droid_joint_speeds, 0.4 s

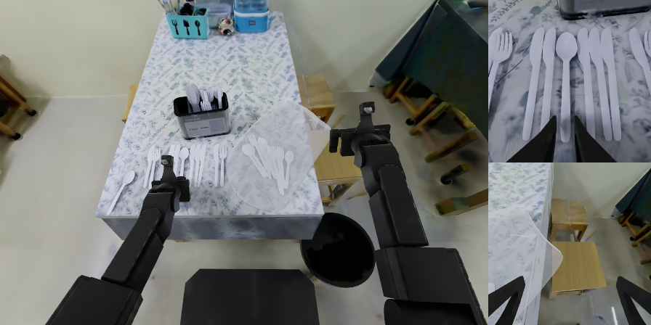R joints -7 10 0 -86 0 1 35, 615 -283 155, 85 -10 -52, -1 -98 17, 99. L joints -3 -12 -14 80 15 13 -29, 517 235 24, 71 3 -70, 4 -100 -1, 18. Torso joints 0. Base. Camera 218 25 652, 50 0 -86, 1 -100 0

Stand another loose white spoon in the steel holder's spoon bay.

[0.00, 0.00, 0.00, 0.00, 0.00, 0.00, 0.00, 0.01, 0.01, 0.01, 0.00, -0.07, 0.01, -0.02, 0.06, 0.92, 0.000, 0.000, 0.000, 0.000]
